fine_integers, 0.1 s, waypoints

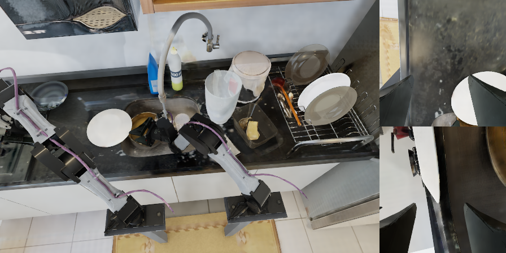R 367 252 184, 45 87 -22, -10 -20 -98, 62. L 279 557 381, -5 48 -88, 100 8 -1, 70. Camera -164 17 1087, 52 -2 -85, -9 -100 -3
36717,25182,18425,-17554,4296,-3419,6202,27856,55690,38080,-18541,-20026,-4669,7049

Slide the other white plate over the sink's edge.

36870,25854,17340,-17693,4427,-3332,6234,27854,55681,38122,-18487,-19951,-4603,7084
